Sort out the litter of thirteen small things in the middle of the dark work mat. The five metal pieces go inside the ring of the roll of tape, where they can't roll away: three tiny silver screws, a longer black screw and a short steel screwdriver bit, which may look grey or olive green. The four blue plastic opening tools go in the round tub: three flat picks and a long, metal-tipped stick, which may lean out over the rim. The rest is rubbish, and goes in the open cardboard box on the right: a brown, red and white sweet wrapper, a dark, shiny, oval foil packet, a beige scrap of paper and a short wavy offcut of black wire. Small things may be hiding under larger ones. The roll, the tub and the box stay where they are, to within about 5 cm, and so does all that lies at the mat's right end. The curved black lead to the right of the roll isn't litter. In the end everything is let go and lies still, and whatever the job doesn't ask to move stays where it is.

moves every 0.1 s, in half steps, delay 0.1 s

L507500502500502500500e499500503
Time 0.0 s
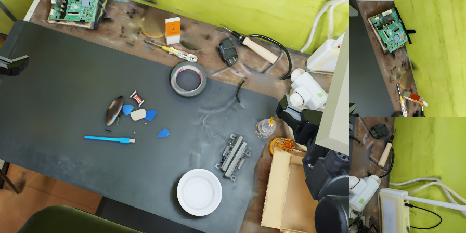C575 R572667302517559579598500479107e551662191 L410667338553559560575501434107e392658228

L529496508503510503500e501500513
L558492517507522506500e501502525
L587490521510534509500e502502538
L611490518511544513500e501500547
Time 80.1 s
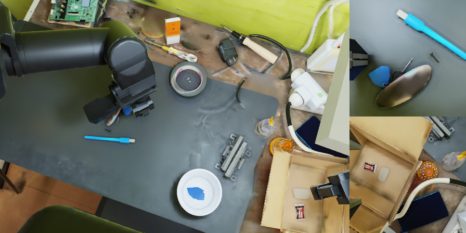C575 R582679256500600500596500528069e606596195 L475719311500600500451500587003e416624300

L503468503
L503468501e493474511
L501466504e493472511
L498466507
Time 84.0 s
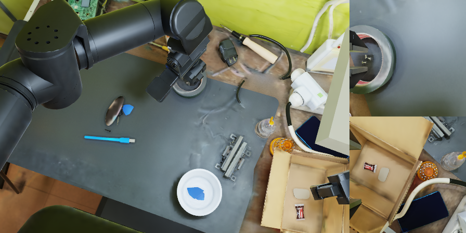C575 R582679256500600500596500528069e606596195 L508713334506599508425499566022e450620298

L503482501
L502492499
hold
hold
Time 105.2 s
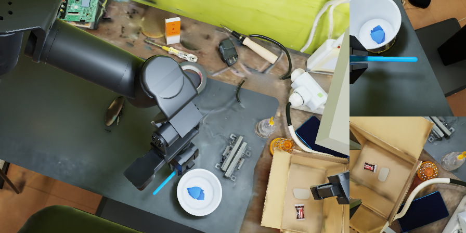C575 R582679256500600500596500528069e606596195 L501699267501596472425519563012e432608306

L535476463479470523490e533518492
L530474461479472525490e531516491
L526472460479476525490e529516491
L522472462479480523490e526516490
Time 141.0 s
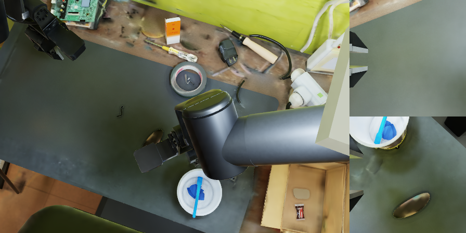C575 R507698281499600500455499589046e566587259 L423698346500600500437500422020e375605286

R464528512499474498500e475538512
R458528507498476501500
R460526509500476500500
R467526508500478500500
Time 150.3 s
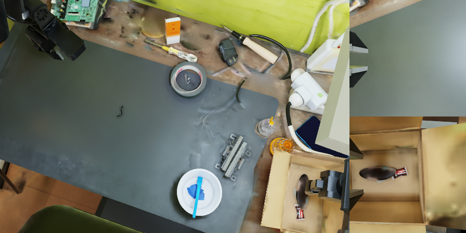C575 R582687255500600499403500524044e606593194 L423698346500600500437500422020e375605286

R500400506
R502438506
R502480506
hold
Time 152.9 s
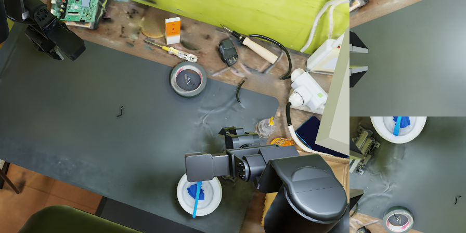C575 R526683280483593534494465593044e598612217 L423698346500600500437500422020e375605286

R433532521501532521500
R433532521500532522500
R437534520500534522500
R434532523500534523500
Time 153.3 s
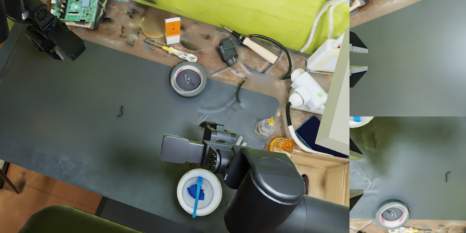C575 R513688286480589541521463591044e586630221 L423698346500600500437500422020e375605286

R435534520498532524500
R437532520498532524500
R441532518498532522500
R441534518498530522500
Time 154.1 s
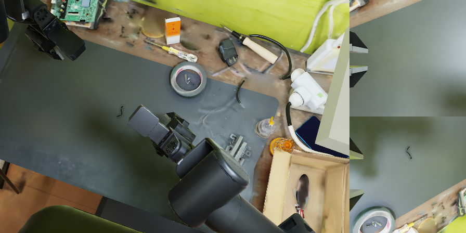C575 R489699296473581552566476571044e554658211 L423698346500600500437500422020e375605286

R456528514496524519500
R455528511497522520500
R459526511496520519500e452510480
R461524510496518517500e459506488
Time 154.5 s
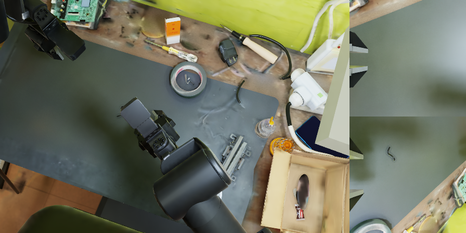C575 R480703299470577556579487560044e539663205 L423698346500600500437500422020e375605286

R468518516499516515500
R466520511499516513500
R465526509496514512500
R463522510496510512500e479500506
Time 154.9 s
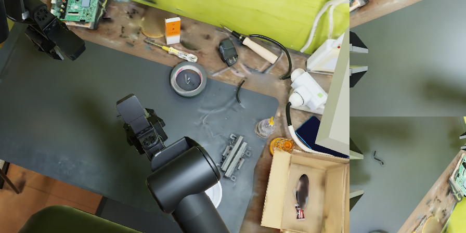C575 R473706303469574560586495551044e531664203 L423698346500600500437500422020e375605286

R471520507497508510500e493498511
R481514512500506504500
R479512508500504504500
R481508505500504504500
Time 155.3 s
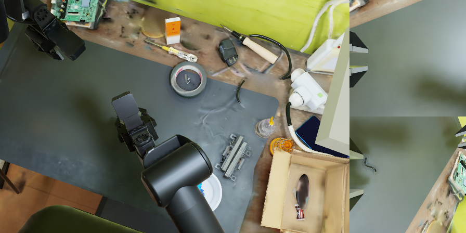C575 R467709305468573560589501546044e528664204 L423698346500600500437500422020e375605286

R486508503
R487508505499502503500
R487508505499504503500
R489506504
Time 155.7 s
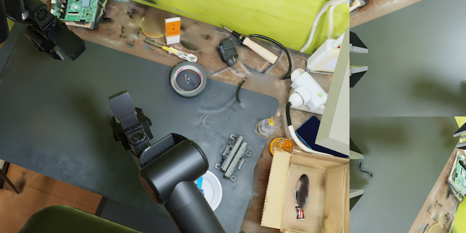C575 R464711306468572561590504543044e528663206 L423698346500600500437500422020e375605286

R489506504501502502500
R494504502
R497504499
hold
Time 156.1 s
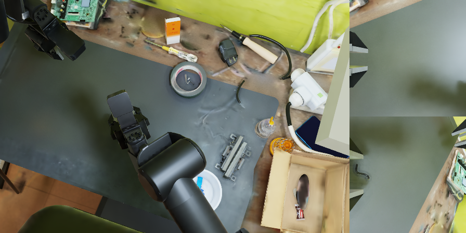C575 R463711307468572562591505542044e529663208 L423698346500600500437500422020e375605286

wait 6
R496506506499502503500
R492514514498504505500
R494518517498504505500
R496518519498504505500
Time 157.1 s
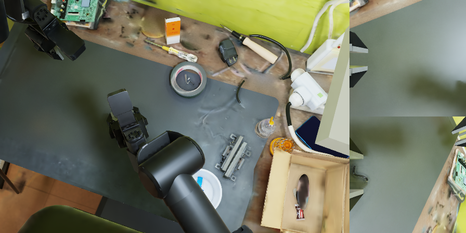C575 R461713308467572561591508540044e530663210 L423698346500600500437500422020e375605286

R494520519
R493522520
R495516515
R498510511
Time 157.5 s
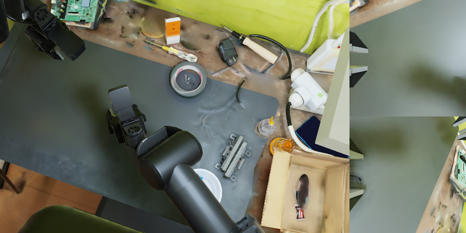C575 R460717311466572561592510538044e531661215 L423698346500600500437500422020e375605286

R498504507501498497460
R501504504501498497460
R500504500500500500466e513494512
R501504497498500501486e512496510
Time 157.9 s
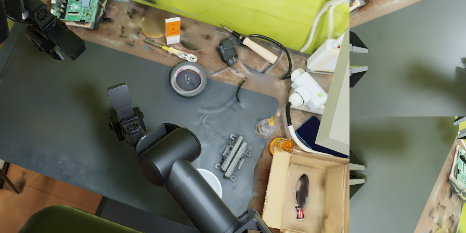C575 R459718313466571562592510539011e532660218 L423698346500600500437500422020e375605286

R506504500499500498491
R504504499499500498491
R501502497500500500491
R501502497
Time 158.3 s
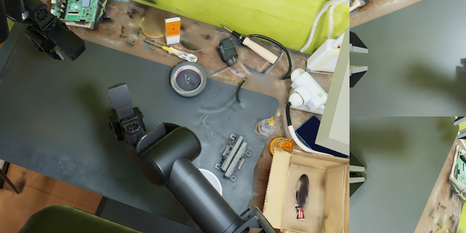C575 R459718313466571562592509539009e533660219 L423698346500600500437500422020e375605286

R501490497
R501478497
R499442503
R498410507e522488524
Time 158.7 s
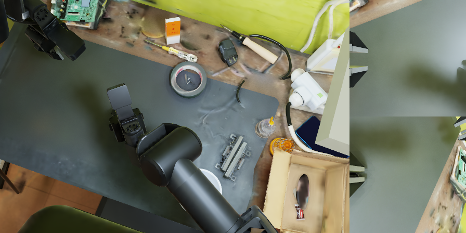C575 R460714311467573560592509539009e535659220 L423698346500600500437500422020e375605286

R498432511e522488524
R502472512
R498496501
R497494503
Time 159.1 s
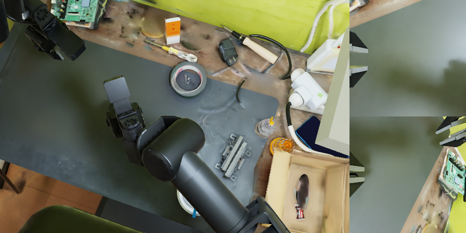C575 R460707312467572561592509539009e537658222 L423698346500600500437500422020e375605286

R497492503
R497492503
R497494503
R498496501
hold
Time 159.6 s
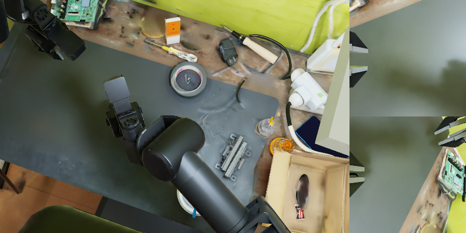C575 R460706313467572561592509539009e537658222 L423698346500600500437500422020e375605286

hold
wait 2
R525490486498496494491
R550480473496492489491
R558478478498492488491
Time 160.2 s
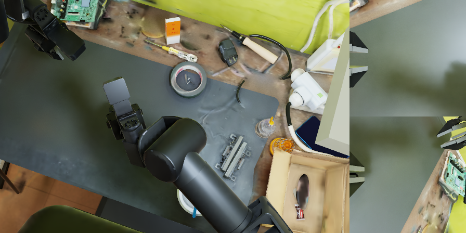C575 R464704309467574559591507542009e541658222 L423698346500600500437500422020e375605286

R556474479496492489491e553486510
R560474473495490487491e557482510
R562474478499490485491
R559474475497490486491
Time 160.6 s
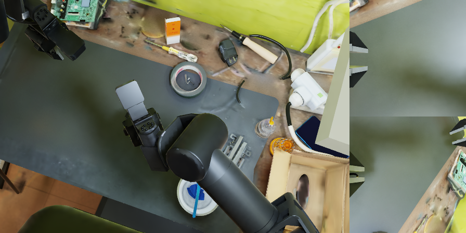C575 R475700303470579554588501548009e550656222 L423698346500600500437500422020e375605286

R562472472495490487491
R562472477498492488491
R562472477498492488491e562468511
R562472472496490489491e568458517
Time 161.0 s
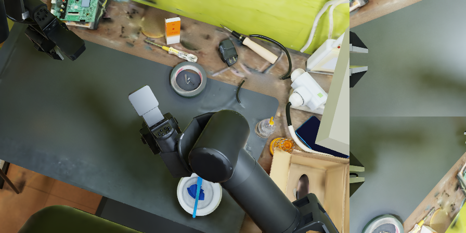C575 R485695297472583549584496554009e557653222 L423698346500600500437500422020e375605286

R567476479497490486491
R561476475495488487491
R562472472496488489491e557456510
R562472477498490488491e564446510
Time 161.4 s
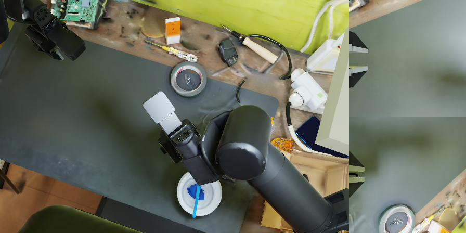C575 R496691290475587543579493561009e569646223 L423698346500600500437500422020e375605286

R564476476497490486491
R562474472495488487491
R561474475496488489491e555442503
R562472477496488489491e558432501
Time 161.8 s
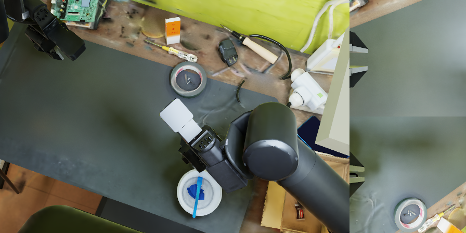C575 R508686284479590537573489568009e579637224 L423698346500600500437500422020e375605286

R566474471493488488491
R560474473494488489491
R558474474495488491491e544438487
R562472472496488489491e547430484
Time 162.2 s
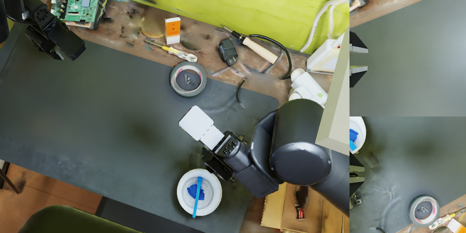C575 R520681277482594530565488575009e589626222 L423698346500600500437500422020e375605286

R565474473496488489491
R560478471494488489491
R561476470494488489491
R560478473495488491491e536436465
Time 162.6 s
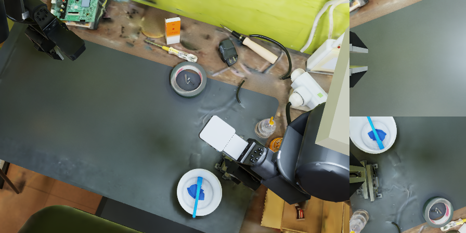C575 R532677271486596524557488581009e596615218 L423698346500600500437500422020e375605286

R562482472495488491491e537426456
R566488466494486489491
R562490466494486489491
R560494462492486490491
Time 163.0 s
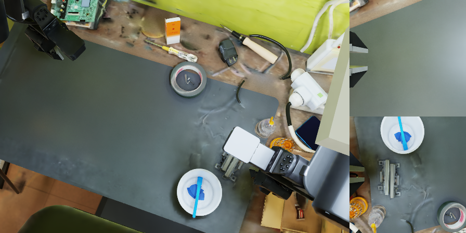C575 R544674265490598518549489587009e603603209 L423698346500600500437500422020e375605286

R562498461490486491491
R562500461491486493491
R562504461491486493491
R564508459490488491491
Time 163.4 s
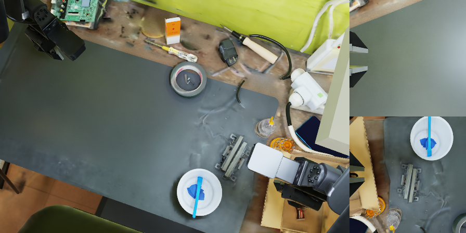C575 R558673257494599511537492593009e606594194 L423698346500600500437500422020e375605286

R558510461489488493491
R554524462490488495491
R557538465492490495491
R551540466490492495491
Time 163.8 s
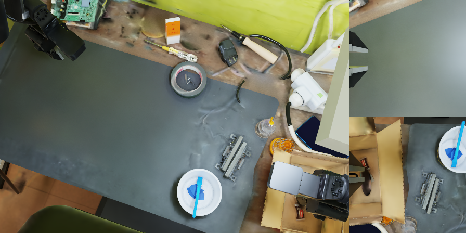C575 R568676252498600505528495596009e606593183 L423698346500600500437500422020e375605286

R537552473492496497491
R527566481495498498491
R521568481493496498491
R513568489
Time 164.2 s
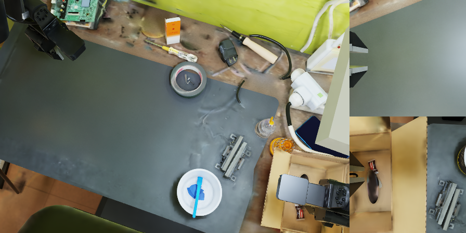C575 R575687247500600501524499597009e605595180 L423698346500600500437500422020e375605286

R504572494
R502572493
R502572493
R502574493
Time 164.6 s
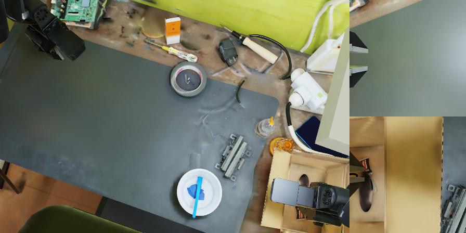C575 R576701247500600501523499597009e605597186 L423698346500600500437500422020e375605286

R502572493
R502540493498500501514
R500512496498500501512
R501458497500502500510
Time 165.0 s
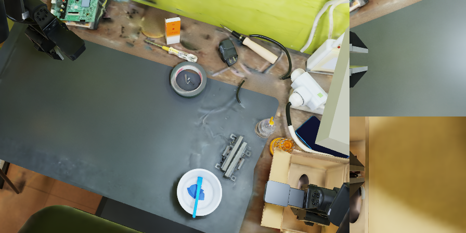C575 R576711247500600500523500597014e605600190 L423698346500600500437500422020e375605286

R504414499
R503392507502500499540
R502390510504500499540
R502390510504500499539
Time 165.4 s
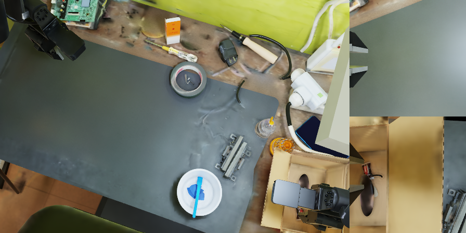C575 R576695245500600498523502597040e605596182 L423698346500600500437500422020e375605286

R503390507504500499520
R504390509504502499509
R504390509
R504434509
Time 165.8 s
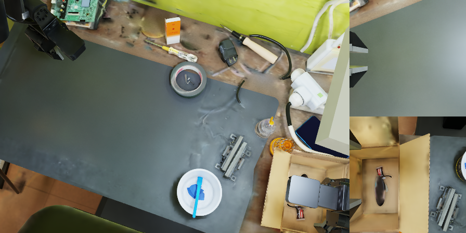C575 R575674245500600498523502597069e604593173 L423698346500600500437500422020e375605286

R505476509
R503496501
R503498501
hold
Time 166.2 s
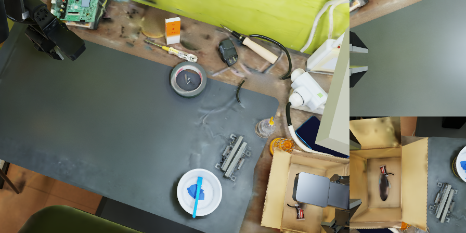C575 R576668246500600499524501597069e603593171 L423698346500600500437500422020e375605286

hold
hold
hold
hold
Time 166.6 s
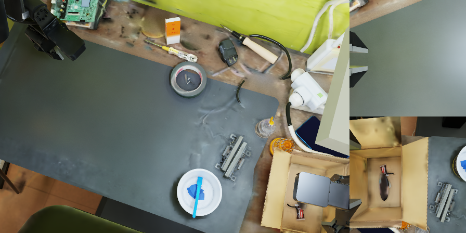C575 R576668246500600500524500597069e603593171 L423698346500600500437500422020e375605286

hold
hold
hold
hold
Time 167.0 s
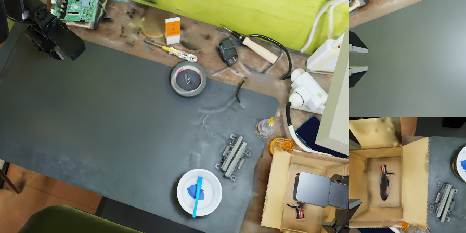C575 R576668246500600500524500597069e603593171 L423698346500600500437500422020e375605286

hold
hold
hold
hold
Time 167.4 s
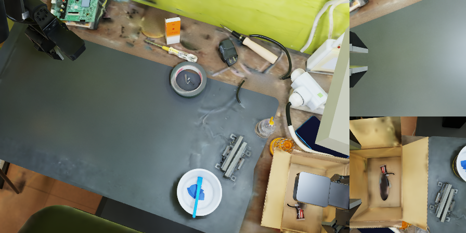C575 R576668246500600500524500597069e603593171 L423698346500600500437500422020e375605286

done
